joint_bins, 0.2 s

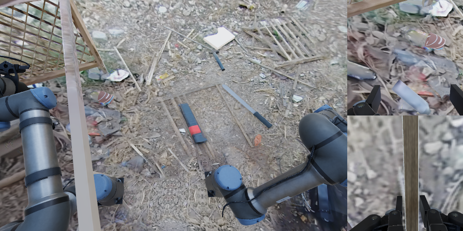R joints -155 -131 -82 -58 90 -58, 174 -1003 14, 0 1 -100, -14 -99 -1, 24. L joints 108 -112 105 -110 -98 16, 384 529 429, 48 0 -88, -2 -100 -1, 87. Camera -126 -45 1092, 47 -3 -88, -7 -100 -1

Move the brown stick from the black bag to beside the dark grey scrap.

128 128 128 128 128 128 0 128 128 128 128 128 128 253
